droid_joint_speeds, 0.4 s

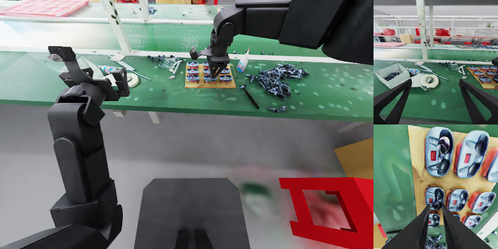R joints -89 15 104 -52 -79 55 68, 663 -90 35, 0 0 -100, 100 7 0, 26. L joints 3 -11 9 130 14 0 -48, 530 264 142, 100 -1 -8, -1 -100 0, 99. Torso joints 160. Base. Camera 217 27 368, 50 0 -87, 0 -100 0

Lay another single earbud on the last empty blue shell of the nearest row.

[-0.10, 0.14, -0.01, -0.15, 0.06, 0.34, -0.03, 0.74, 0.00, 0.00, 0.00, 0.00, 0.00, 0.00, 0.00, 0.02, 0.000, 0.000, 0.000, 0.005]
